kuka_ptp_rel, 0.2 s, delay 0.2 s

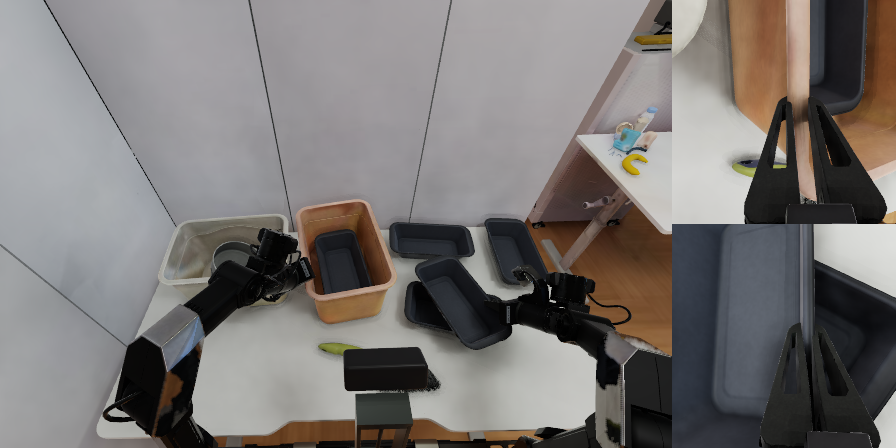R joints -19 85 -43 10 40 -16, 307 -320 108, 64 44 -62, 31 -90 -32, 7. L joints -28 98 -85 33 -3 -47, 353 128 178, 54 -37 -76, 13 -85 51, 12. Camera -83 43 815, 69 1 -72, -2 -100 -3

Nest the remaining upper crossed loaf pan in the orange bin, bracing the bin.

R: PTP_REL {A1 8.62, A2 -0.08, A3 -10.88, A4 7.08, A5 -8.50, A6 6.92}
R: GRIP(0.0)
L: PTP_REL {A1 0.02, A2 0.00, A3 0.02, A4 -0.05, A5 -0.02, A6 0.02}
L: GRIP(0.0)
